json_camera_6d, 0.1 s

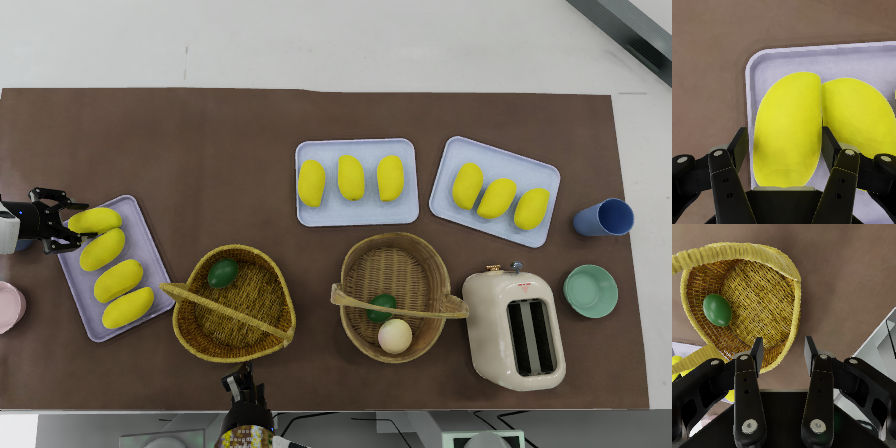R -147 272 619, -18 -16 97, 37 90 21, 44. L -563 -7 806, 38 0 92, 38 91 -15, 69. Camera 851, 2 -16 -99
{"right": {"position": [-0.147, 0.272, 0.619], "rotation": [0.912, -0.398, 0.101, 0.371, 0.904, 0.212], "gripper": 0.044}, "left": {"position": [-0.563, -0.007, 0.806], "rotation": [0.843, -0.406, -0.352, 0.377, 0.914, -0.152], "gripper": 0.069}}

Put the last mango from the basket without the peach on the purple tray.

{"right": {"position": [-0.183, 0.258, 0.604], "rotation": [0.916, -0.393, 0.084, 0.370, 0.906, 0.204], "gripper": 0.085}, "left": {"position": [-0.574, -0.015, 0.774], "rotation": [0.846, -0.403, -0.349, 0.369, 0.915, -0.162], "gripper": 0.071}}
